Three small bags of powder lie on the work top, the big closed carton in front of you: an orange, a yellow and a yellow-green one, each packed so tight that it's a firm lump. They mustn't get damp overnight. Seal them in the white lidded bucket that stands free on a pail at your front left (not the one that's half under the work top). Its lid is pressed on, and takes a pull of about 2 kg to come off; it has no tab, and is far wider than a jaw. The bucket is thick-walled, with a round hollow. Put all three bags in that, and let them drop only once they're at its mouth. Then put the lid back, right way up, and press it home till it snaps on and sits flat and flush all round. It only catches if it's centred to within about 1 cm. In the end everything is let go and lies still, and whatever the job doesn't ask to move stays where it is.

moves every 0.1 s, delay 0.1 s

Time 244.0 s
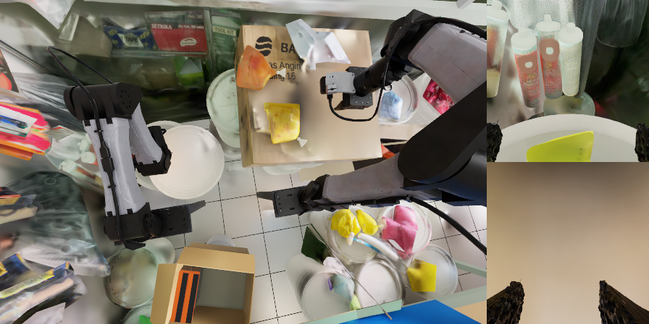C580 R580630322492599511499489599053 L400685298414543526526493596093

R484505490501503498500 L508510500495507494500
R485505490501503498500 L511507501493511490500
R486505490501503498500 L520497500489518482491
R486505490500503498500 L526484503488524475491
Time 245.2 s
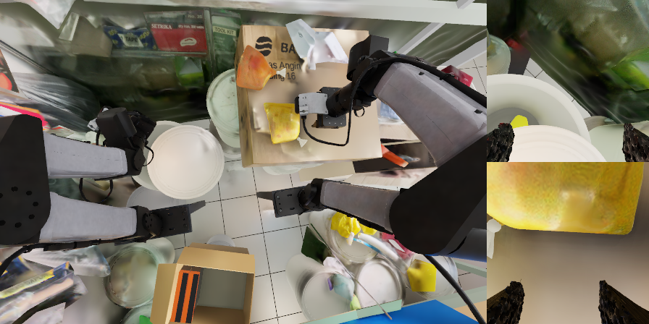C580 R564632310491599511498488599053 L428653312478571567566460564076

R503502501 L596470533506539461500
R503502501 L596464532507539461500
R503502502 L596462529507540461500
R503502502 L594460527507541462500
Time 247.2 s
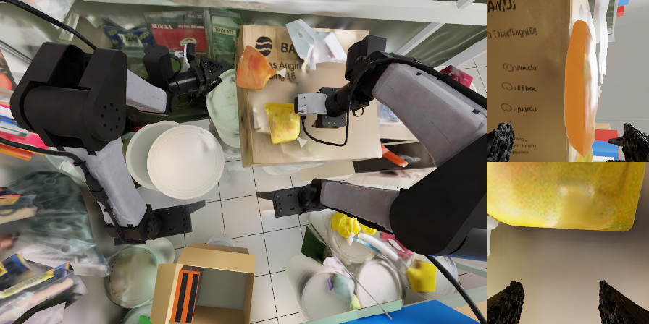C580 R565633310494599512499488599053 L495635346588522543527404493076

L505501492498505498500
L502501495498503499500
L501501497
L500501499
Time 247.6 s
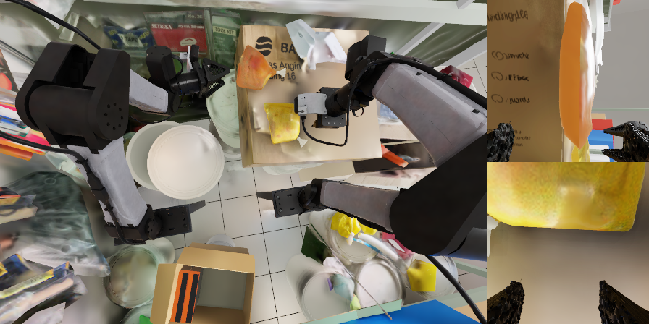C580 R565633310494599512499488599053 L496635344590520539525404492076

hold
hold
hold
hold
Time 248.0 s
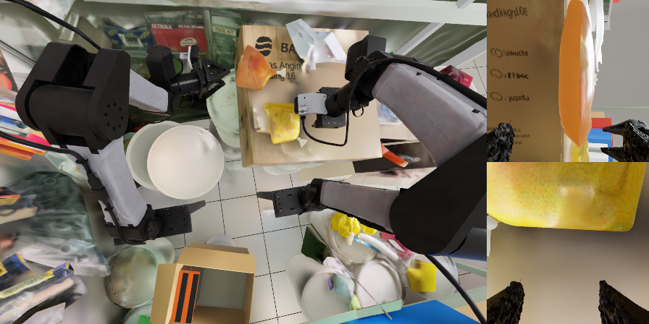C580 R565633310494599512499488599053 L497635344590520538525403493076

hold
hold
hold
hold
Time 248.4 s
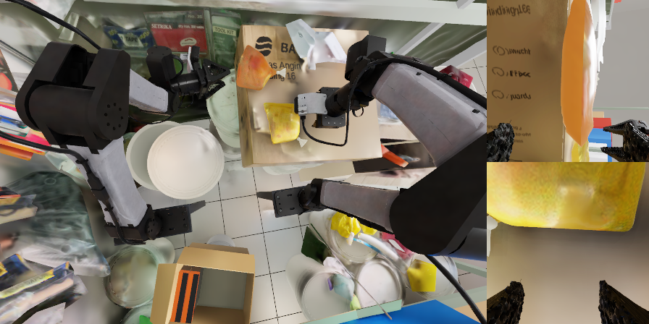C580 R565633310494599512499488599053 L497636344590521538525403494076

R500503506502501500500 L502500504
R499506512505501500500 L504500506500497500500
R498513515505501500500 L511501509500497500500
R496519517506501500500 L518503511499496500500
R496522514505501500500 L522503515500497501500
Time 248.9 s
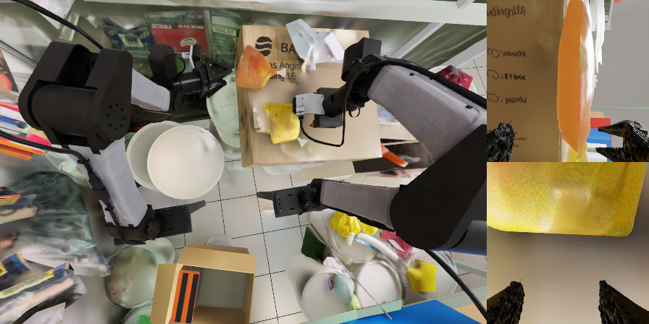C580 R564637312494599513499487599053 L500635345590521538525403494076

R497523511504501500500 L523503516500496501500
R499520509503501500500 L522502516500497500495
R500519507 L521504515500497500495
R500515505502501500500 L516505511
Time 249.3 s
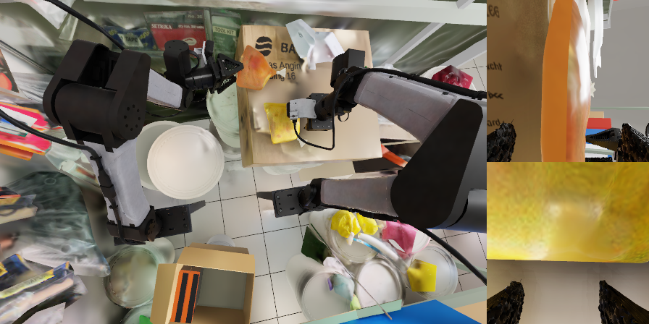C580 R563645312494599512498487599053 L509635349591520537525403493071

R499512503501501500500 L511504508500497501500
R500508502 L504503506500497501460
R499510499499501501500 L500503506500497500460
R499510497498501501500 L498505504500497500460
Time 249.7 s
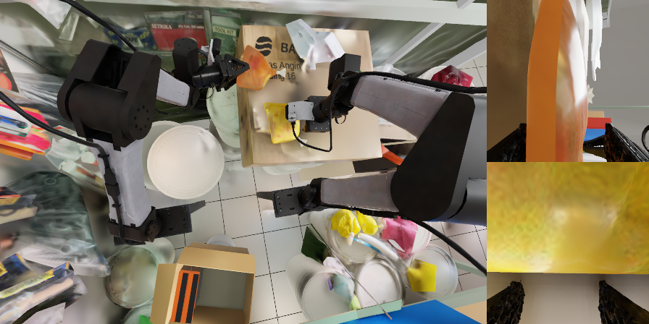C580 R563647312494599512499488599053 L512635350591521537525403493032

R499510494497501501500 L499503504501498500467
R498505494497501501500 L499500505501498500475
R497501494497502501500 L499500505501498500478
R494501496498503501500 L498500505501498500478
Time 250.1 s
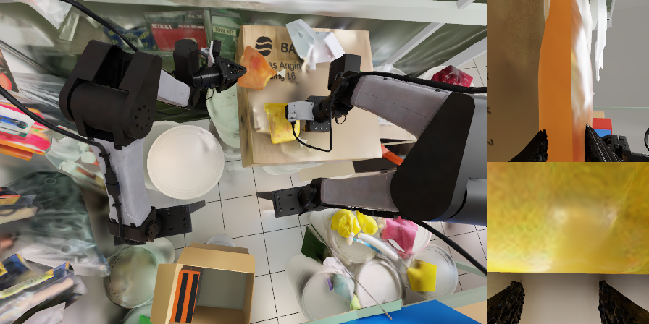C580 R563647312494599512499488599053 L512636350591521537525403493023

R492500499499503501500 L498501504500498500478
R487500498 L498500501499498501490
R482499497499502501500 L498499499497499501490
R478499496 L496495491496502505490
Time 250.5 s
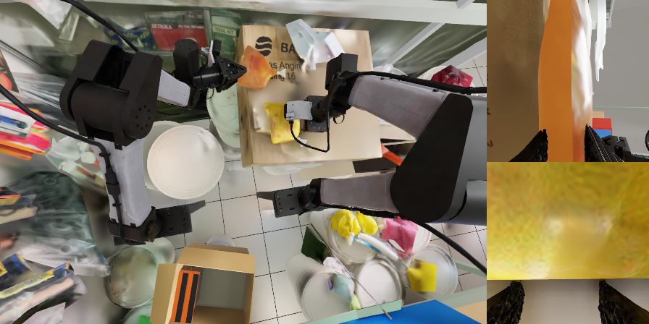C580 R561646312496599512501488599053 L512636350591521537525403493022

R477499495499502502500 L493492483494504509490
R475499494499502503500 L468489469492509519490
R471499494499502506500 L444488457491514526490
R468498493499502507500 L421488450489517531490
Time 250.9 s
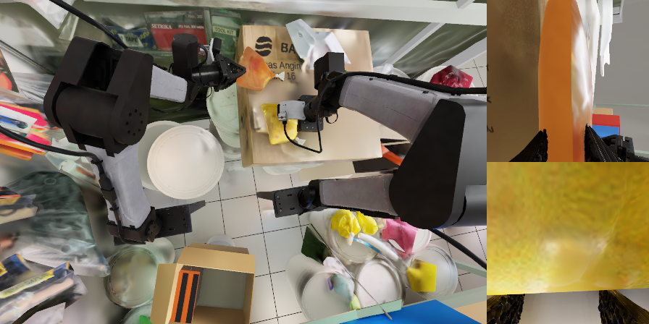C580 R557646312501599512500488599053 L508633346589534532537407495022

R467498493499502508500 L405490446487518533490
R466498493499502508500 L398495449490517536490
R466498493499502508500 L388499449492516541490
R466497493499502508500 L382507449495514545490
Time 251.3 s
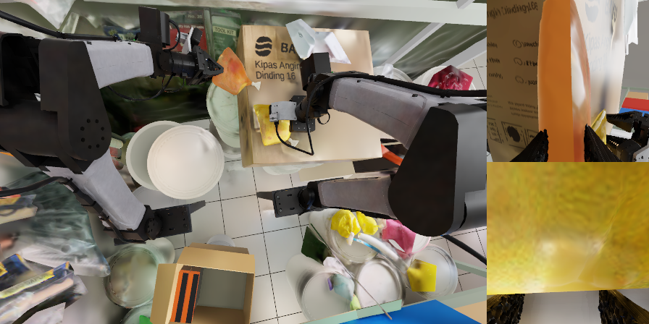C580 R551646311502599513500487599053 L485633343578558524561421495021

R466497494499502508500 L388502452500516543490
R466497494499502509500 L408499453503518539490
R466497495498502509500 L426499455504518535490
R468496496498501509500 L437502455502518532490
